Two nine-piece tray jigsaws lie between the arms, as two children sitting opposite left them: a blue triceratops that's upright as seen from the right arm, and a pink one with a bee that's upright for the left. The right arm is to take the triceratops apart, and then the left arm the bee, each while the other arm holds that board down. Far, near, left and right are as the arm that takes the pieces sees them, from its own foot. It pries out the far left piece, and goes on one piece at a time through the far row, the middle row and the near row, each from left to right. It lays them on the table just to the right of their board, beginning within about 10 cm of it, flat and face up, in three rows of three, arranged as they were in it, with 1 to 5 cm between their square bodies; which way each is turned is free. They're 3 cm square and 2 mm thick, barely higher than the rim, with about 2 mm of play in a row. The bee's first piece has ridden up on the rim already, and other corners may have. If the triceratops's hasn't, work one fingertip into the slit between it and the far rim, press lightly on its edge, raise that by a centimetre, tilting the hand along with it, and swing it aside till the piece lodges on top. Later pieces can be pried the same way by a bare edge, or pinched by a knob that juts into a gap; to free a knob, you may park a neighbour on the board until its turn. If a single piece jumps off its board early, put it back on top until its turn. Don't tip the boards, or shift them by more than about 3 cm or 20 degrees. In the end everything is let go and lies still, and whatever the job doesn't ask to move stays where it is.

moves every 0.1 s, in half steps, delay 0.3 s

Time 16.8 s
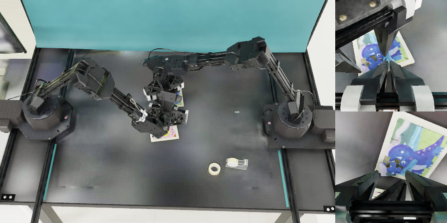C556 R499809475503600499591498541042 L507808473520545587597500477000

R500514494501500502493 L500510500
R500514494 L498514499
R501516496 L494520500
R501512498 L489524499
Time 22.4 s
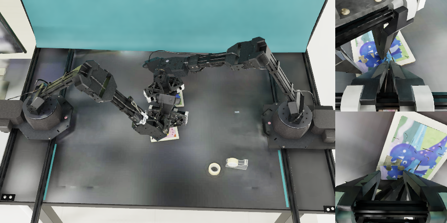C556 R499810474501600499591499542035 L507811474521542588597497477000

R497496503 L486524496496500507500
L486524496496500507500
L486524496495498506500
L484524496496500507500
R490480538499514498490 L484524496496500507500
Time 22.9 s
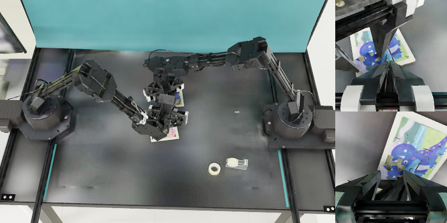C556 R499810474500600499591500542035 L507811474521542588597497477000

R482462574498528494490 L484524496496500507500
R474480634498544492490 L486524496496500507500
R474512676498552492490 L486524496496500507500
R479542666498550492490 L486524496496500507500
R486554637498546494490 L484524496496500507500
R498558571498528494490 L484524496496498507500
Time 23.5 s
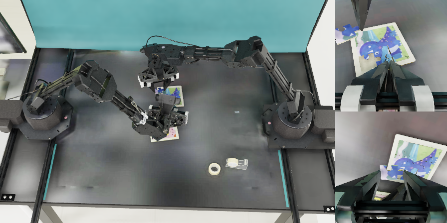C556 R493802488500600499596501527035 L507811474521542588597498477000

R506554519499510496490 L484524496496500507500
R505544496 L484524496498500507500
R507540494 L484524496496500507500
R508530491496500495490 L486522496495500506500
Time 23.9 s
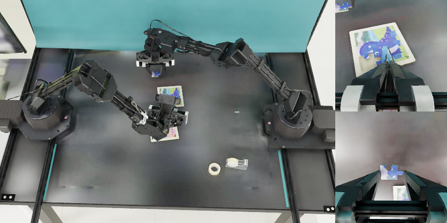C556 R490808510500600499600500503035 L507811474521542588597498477000

R508528491496500495490 L486524496496500507500
R508528491496500493490 L486524496496500507500
R508528493496500493490 L486524496496500507500
R508526493496500495490 L484524496496498507500
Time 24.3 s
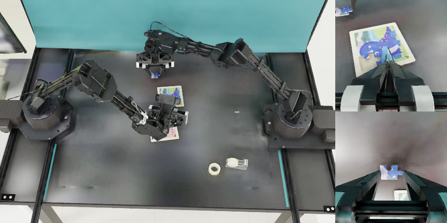C556 R490810510499600500600501503035 L507811474521542588597498477000

R507520494 L484524496496498507500
R505518494 L484524496498500507500
R505514496 L484524496498500507500
R505510496 L484524496496500507500
R503506497 L486524496496500507500
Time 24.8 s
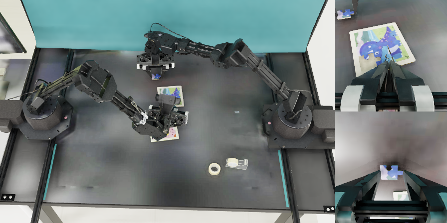C556 R490812510501600499600500503035 L507811474521542588597498477000

L486524496496500507500
L484524496496500507500
L484524496496498507500
L484524496496500507500
